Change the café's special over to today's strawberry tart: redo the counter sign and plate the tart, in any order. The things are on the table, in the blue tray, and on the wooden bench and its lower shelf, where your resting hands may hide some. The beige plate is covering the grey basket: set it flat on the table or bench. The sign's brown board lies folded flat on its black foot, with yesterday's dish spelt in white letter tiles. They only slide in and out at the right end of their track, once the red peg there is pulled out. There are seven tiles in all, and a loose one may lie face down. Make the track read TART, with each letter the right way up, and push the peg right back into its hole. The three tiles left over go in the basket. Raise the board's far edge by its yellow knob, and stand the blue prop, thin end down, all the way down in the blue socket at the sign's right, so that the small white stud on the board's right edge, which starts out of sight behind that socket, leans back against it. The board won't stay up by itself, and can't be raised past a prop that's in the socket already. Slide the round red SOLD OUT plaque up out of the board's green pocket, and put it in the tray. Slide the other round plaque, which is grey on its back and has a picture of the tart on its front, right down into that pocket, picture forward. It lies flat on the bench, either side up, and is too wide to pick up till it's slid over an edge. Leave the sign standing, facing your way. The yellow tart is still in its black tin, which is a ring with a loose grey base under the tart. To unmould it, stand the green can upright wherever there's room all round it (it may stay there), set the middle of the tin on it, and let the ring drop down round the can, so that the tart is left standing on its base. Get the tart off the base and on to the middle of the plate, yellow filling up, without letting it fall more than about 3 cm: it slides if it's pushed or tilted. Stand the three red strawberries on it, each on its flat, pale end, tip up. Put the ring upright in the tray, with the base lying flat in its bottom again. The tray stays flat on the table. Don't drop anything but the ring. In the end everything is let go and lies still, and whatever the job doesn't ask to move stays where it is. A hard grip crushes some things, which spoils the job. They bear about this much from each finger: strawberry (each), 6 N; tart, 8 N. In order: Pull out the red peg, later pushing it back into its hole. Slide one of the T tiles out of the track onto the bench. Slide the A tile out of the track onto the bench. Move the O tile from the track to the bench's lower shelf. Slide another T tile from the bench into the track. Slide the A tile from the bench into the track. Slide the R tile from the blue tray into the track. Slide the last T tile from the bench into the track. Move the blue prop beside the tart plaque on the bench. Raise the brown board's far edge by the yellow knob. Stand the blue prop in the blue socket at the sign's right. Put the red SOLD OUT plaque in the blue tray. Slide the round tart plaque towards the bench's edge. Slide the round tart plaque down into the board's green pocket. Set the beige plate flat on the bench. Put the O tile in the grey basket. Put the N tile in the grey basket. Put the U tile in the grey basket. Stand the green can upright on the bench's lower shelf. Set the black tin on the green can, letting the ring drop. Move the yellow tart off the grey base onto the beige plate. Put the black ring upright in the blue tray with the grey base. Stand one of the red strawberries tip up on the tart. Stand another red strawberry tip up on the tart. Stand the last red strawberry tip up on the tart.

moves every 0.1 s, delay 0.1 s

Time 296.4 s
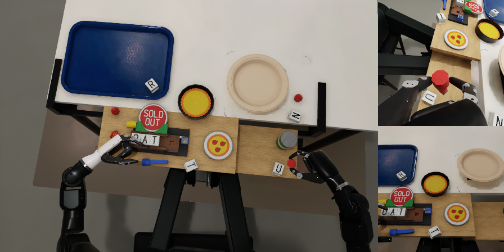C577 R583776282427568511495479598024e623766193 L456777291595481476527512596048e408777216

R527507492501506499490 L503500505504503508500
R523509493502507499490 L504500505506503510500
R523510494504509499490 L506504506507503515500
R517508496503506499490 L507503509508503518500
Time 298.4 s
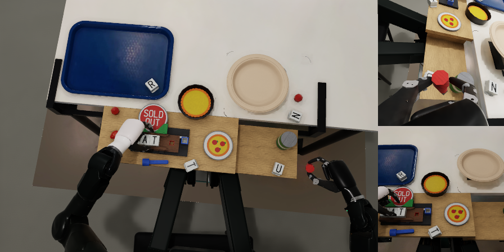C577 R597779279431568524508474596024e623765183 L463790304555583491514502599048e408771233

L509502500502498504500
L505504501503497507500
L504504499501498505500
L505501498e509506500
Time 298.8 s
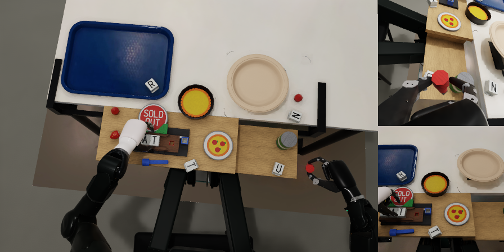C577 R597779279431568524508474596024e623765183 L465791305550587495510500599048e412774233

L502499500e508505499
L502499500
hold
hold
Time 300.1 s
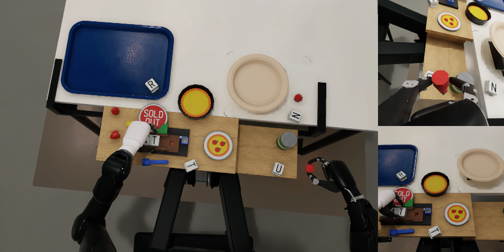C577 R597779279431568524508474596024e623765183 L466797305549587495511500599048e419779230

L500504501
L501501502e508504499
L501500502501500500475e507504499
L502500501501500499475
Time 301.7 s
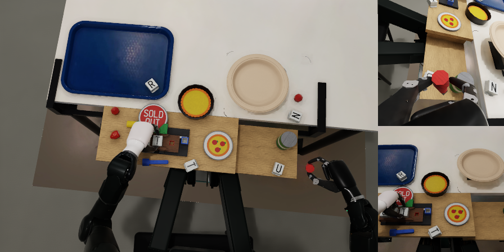C577 R597779279431568524508474596024e623765183 L470798305549587497509498600035e424782230

L526500496e524508503
L518500497e520507501
L517499497
L514499498
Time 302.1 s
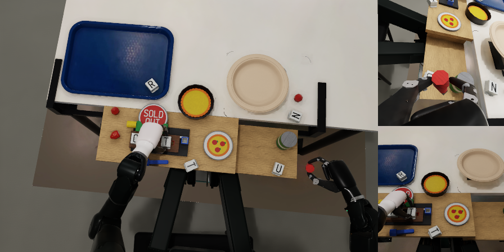C577 R597779279431568524508474596024e623765183 L477798304549587497509498600035e431784230

L515499498
L513500498
L511500498e514504500
L509500499e515504500
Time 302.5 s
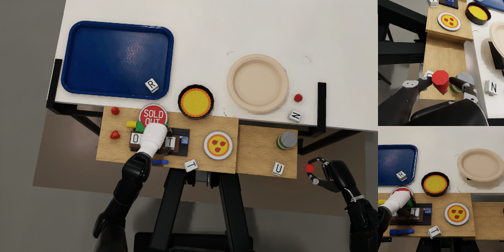C577 R597779279431568524508474596024e623765183 L480798304549587497509498600035e434785231

L511500499
L511499499
L509500499
L507500499
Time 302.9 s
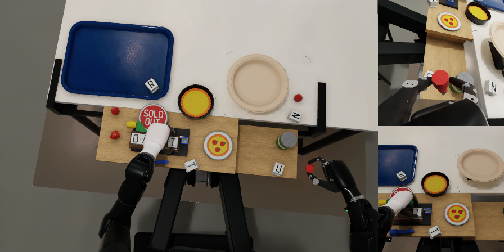C577 R597779279431568524508474596024e623765183 L484798304549587497509498600035e438786230

L504500499
L502500499
L502500499
L502500500
L502499500
L502500499
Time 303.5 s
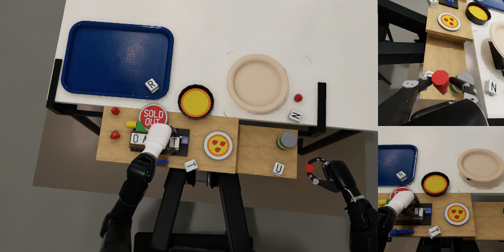C577 R597779279431568524508474596024e623765183 L484798303549587496510499600035e439786231

hold
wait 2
L499490500
L498480500
L484476500501501499490
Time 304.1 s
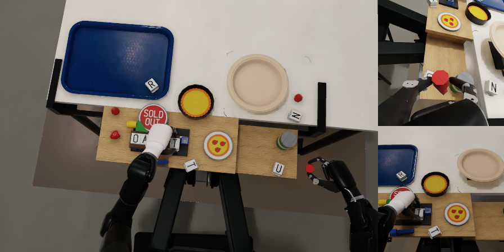C577 R597779279431568524508474596024e623765183 L485796302548587494510501599035e437785232

L472476499
L463482499
L461488497
L460492495501500501490
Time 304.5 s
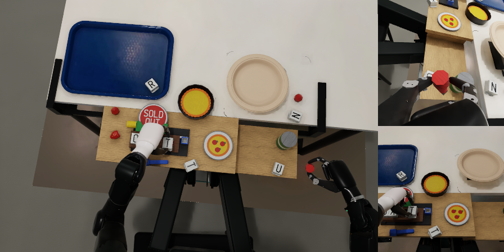C577 R597779279431568524508474596024e623765183 L477789301551586494511500599035e432783233

L456494495
L455496495501500502490e454485485
L455498494e451482482
L452501494
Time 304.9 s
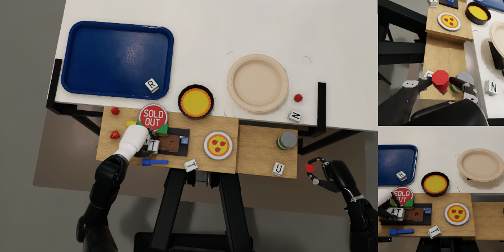C577 R597779279431568524508474596024e623765183 L464787299551586493514500599035e419780229

L454505493
L455507493500500501490
L458509492e463480475
L460515493e468481475
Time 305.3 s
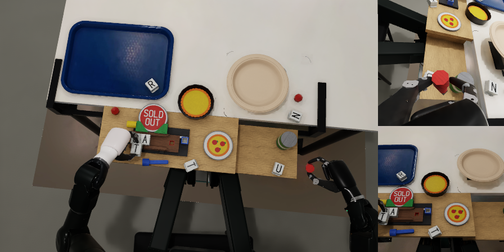C577 R597779279431568524508474596024e623765183 L450788296551586493515499599035e407775222

L464520493
L472520493
L480514495
L487512497500500500490
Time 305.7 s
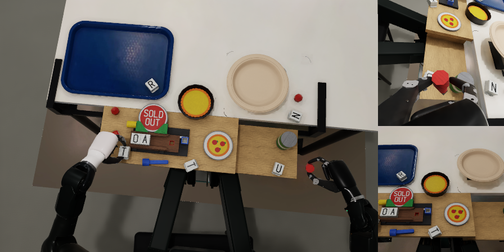C577 R597779279431568524508474596024e623765183 L439795294550586492515500599035e399771214

L493511499
L496511499
L497509500501500500504e495496496
L498505500e493493497
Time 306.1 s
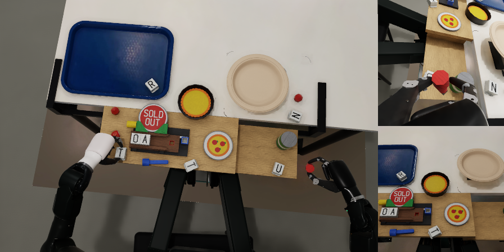C577 R597779279431568524508474596024e623765183 L436799294550586493515500599035e399770212

L498505499
L497505500
L498507500
L498507500
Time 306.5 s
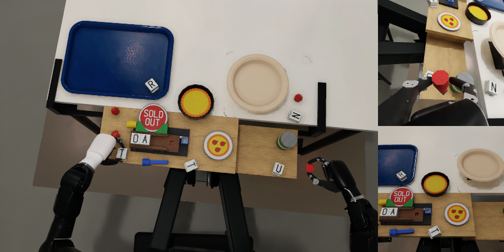C577 R597779279431568524508474596024e623765183 L436801294550586492515500599035e398770212

L499504500e495496498
L499502499e495495499
L498502497499500501518
L498502498499500500518
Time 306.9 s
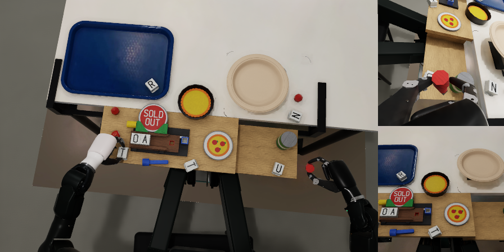C577 R597779279431568524508474596024e623765183 L437802295550586494515498599035e397769211

L498502498500500500510
L498500499
hold
hold
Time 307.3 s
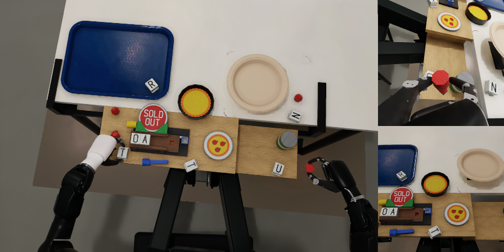C577 R597779279431568524508474596024e623765183 L436803294550586493515500599042e397769211

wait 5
L500489501
L499479501
L505468505501499500506
L511463510501499501506
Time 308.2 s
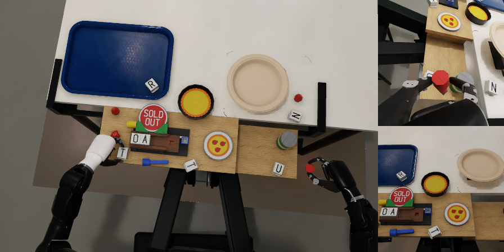C577 R597779279431568524508474596024e623765183 L436798293550586492514501599043e396768213

L524468516502500500505
L531475520
L531483517501500500500
L532490515
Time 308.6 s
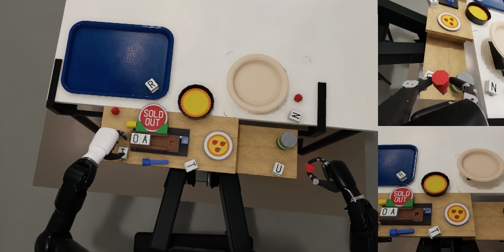C577 R597779279431568524508474596024e623765183 L444789299549587494512500599045e398767221

L529494515
L526497512501500499500
L521498510
L518499508
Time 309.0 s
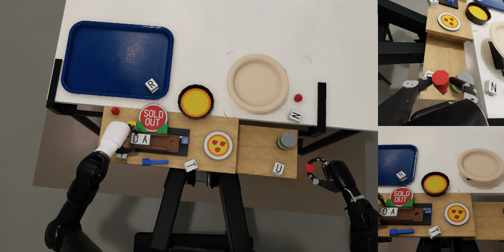C577 R597779279431568524508474596024e623765183 L451788303549587495511500599045e403769227

L513499505e514507509
L509500504e514508506
L508503504
L508504504
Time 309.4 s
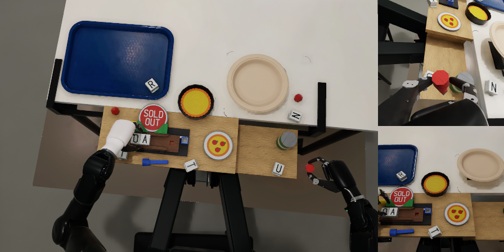C577 R597779279431568524508474596024e623765183 L455789304549587495511500599045e407771230

L508504504
L508504504500500500500
L508504503
L506501503
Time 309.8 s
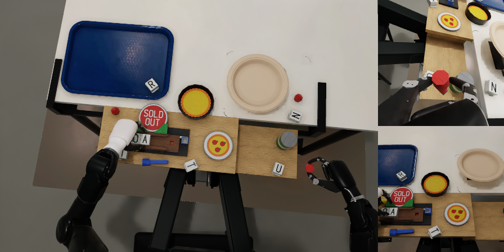C577 R597779279431568524508474596024e623765183 L457791305549587494510500599045e409773230

L504500502e507504502
L503499502e506504501
L503499501
hold
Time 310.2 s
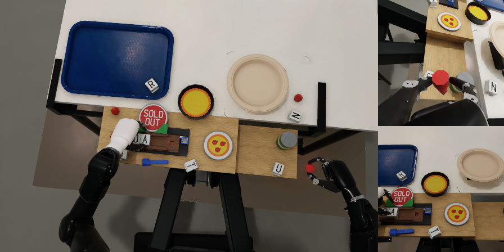C577 R597779279431568524508474596024e623765183 L458791306549587495510500599045e410774231

hold
hold
L501506499
L500512498
L499514497
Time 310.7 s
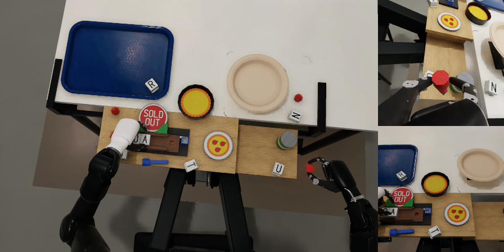C577 R597779279431568524508474596024e623765183 L458792306549587495511499599045e411774230

L499510497
L500509498
L501509499500499500500
L501511498e507507495
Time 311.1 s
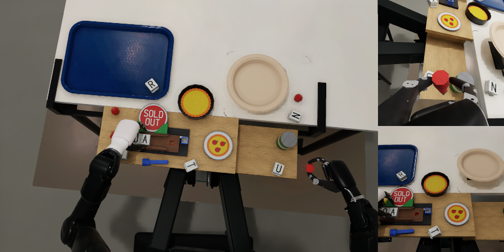C577 R597779279431568524508474596024e623765183 L457795306549587496510499599045e412775229

L501510498
L501509498
L500504501
L500501502
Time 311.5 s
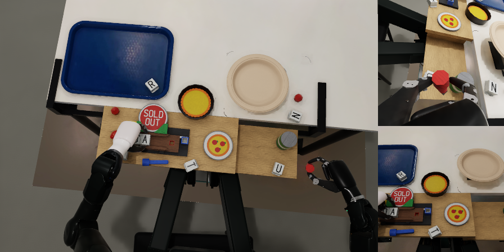C577 R597779279431568524508474596024e623765183 L458798305549587495510500600045e413777227

L500499502500500500474
L501499501500500500474
L501500500500501500489
L501499501501501500492
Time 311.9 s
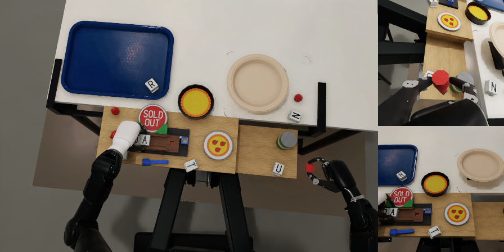C577 R597779279431568524508474596024e623765183 L457799306549587495510500600036e413777227

L501499501501500500492
L500500500500500500492
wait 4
L507499499
L515498499
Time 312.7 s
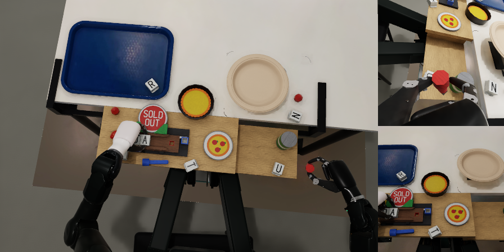C577 R597779279431568524508474596024e623765183 L457798306549587495510500600036e414777228

L522499499
L528499497
L530500495
L530499496e524511503
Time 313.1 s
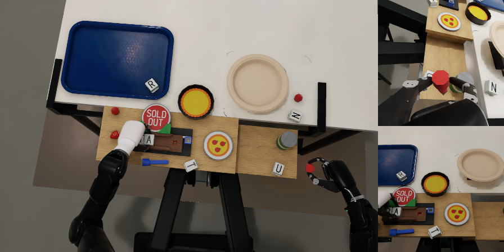C577 R597779279431568524508474596024e623765183 L463798306548588496508500600036e418779229

L529499496e526511503
L531499496500502497490
L531499495500502498490
L529499495
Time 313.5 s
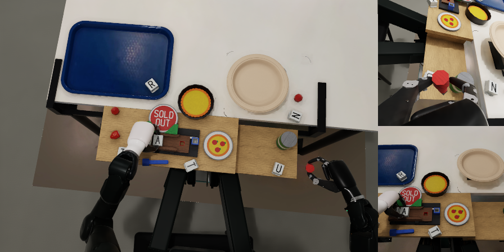C577 R597779279431568524508474596024e623765183 L470798305548588497508499600036e425782230

L522499496
L520499496500502498490e520507500
L518499497e522507499
L521499496500502498490
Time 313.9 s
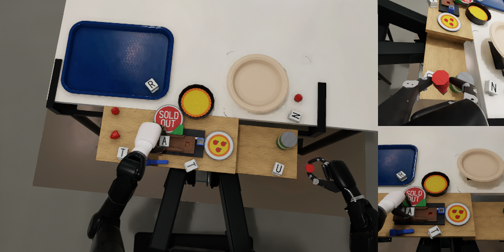C577 R597779279431568524508474596024e623765183 L476798305548588497507500600036e430784231

L518500495499503498490
L515499497
L514499497
L514499498e516504499
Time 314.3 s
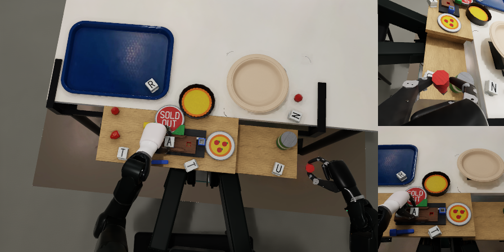C577 R597779279431568524508474596024e623765183 L480799304549587496509500600036e434785231

L512499498e517505498
L512499497
L510499498
L505498499
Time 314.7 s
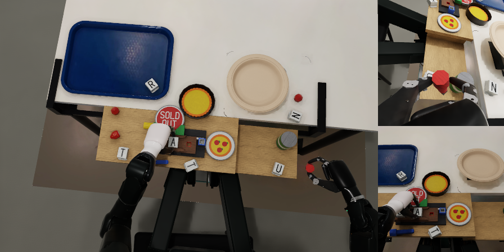C577 R597779279431568524508474596024e623765183 L483799304549587496509500600036e439786231

L504499499
L503499499
L503499499
L504499499
L503499499
L502499499
L502499500
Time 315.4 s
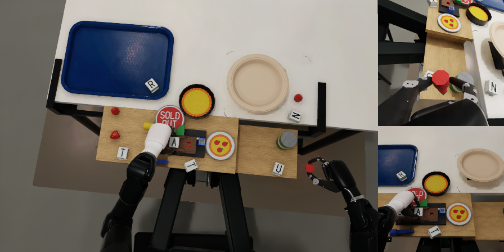C577 R597779279431568524508474596024e623765183 L484799303549587495509500600036e439786230

L502499500
hold
hold
hold
L500499500500500500515
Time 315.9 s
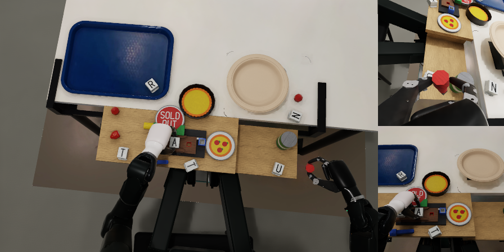C577 R597779279431568524508474596024e623765183 L484798303549587495510500600036e439786231

L500499500500500500515
L500499500500500500510
L498502500
L497503500
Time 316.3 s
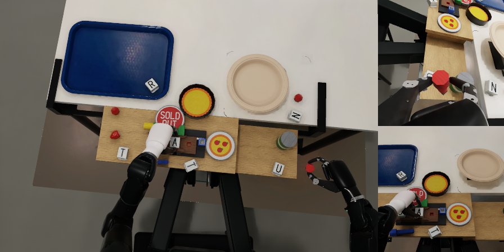C577 R597779279431568524508474596024e623765183 L485797303550587496510499599040e440786231

L497503500
L495497500501499503500
L492492501501499505500
L490491502502499506470
L488493505503499507470
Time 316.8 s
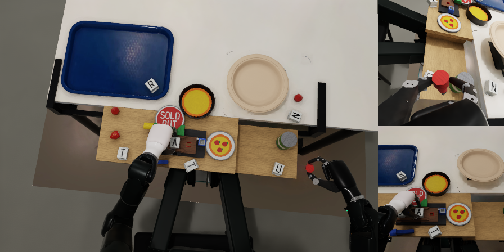C577 R597779279431568524508474596024e623765183 L484796303546589496511500599035e440786232

L487498504503499508487
L489500503502499507500
L491500502502500506500
L491500503502500506500
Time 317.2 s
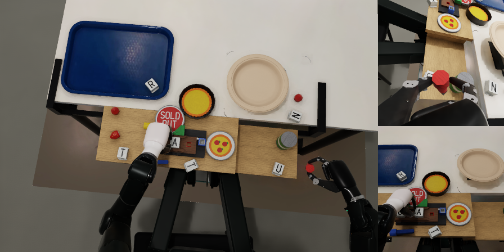C577 R597779279431568524508474596024e623765183 L480796304538593499509497600012e438785233

L493499502501500504500e502500500
L496499501e503501499
L497506501
L498513500
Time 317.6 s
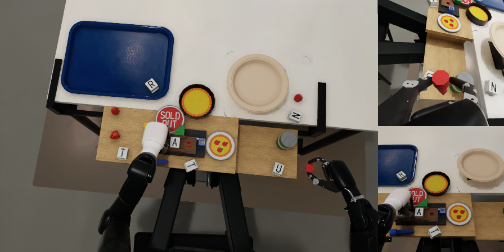C577 R597779279431568524508474596024e623765183 L478796304534594500510497599013e438785233

L502514500
L506513498
L513506498
L516502498
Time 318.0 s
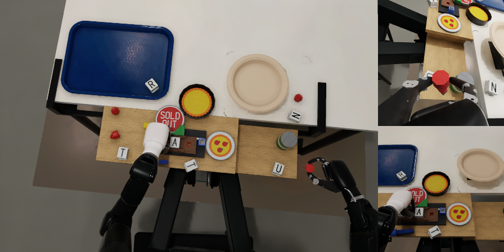C577 R597779279431568524508474596024e623765183 L479799305533594500510496599013e439786232

L517501498
L517500499
L517500499e521503499
L517500499e523503498
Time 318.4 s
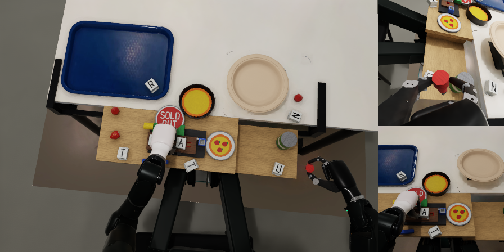C577 R597779279431568524508474596025e623765183 L485800304533594501510496599013e444787231

L519500498
L517500498
L516500499
L516500499
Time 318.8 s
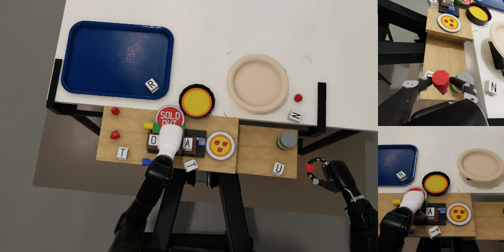C577 R597779279431568524508474596025e623765183 L491800303533594501510496599013e451787231

L511491499499500497500e516500501
L506481499498499494500e513498504
L507481500499499491539
L510485501499499490539
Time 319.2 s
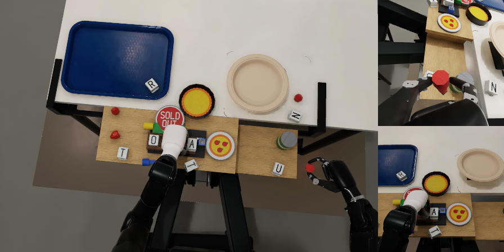C577 R597779279431568524508474596025e623765183 L495797302538593498509498600020e456787231

L509493500498499491521
L508496500498500493505
L507497499499500494500
L504498500499499496500
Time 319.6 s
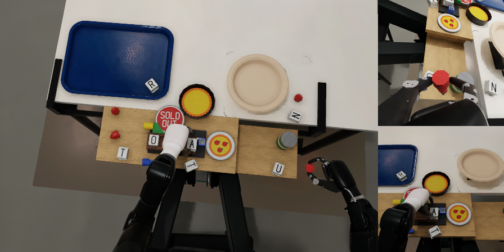C577 R597779279431568524508474596025e623765183 L498794302547588496510500599045e457787232

hold
hold
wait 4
L501505500500501500500
L501509499
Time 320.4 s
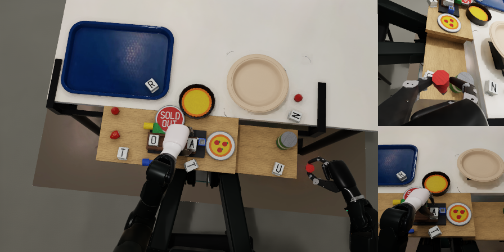C577 R597779279431568524508474596025e623765183 L500794302549587496510500600045e458787231

L500510499
L499510498499502501500
L500510497
L500510498
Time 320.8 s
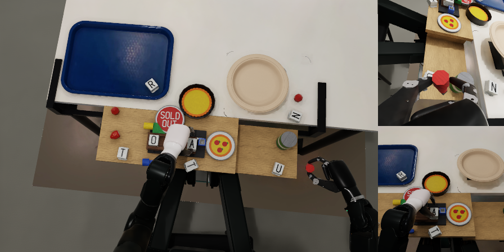C577 R597779279431568524508474596025e623765183 L500796302550586495510500599045e458788231

L500510497500502501500
L499506499
L499502501
L499501501500501501474
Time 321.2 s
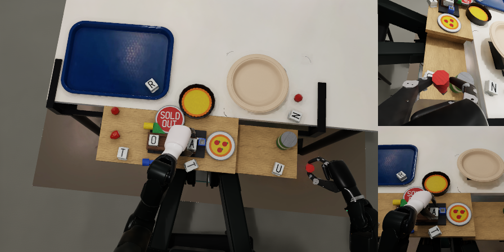C577 R597779279431568524508474596025e623765183 L501798302550586494512500599046e458788229

L499501501500501501474
L498501501501500501488
L498501500501500501492
L498501500500500501492
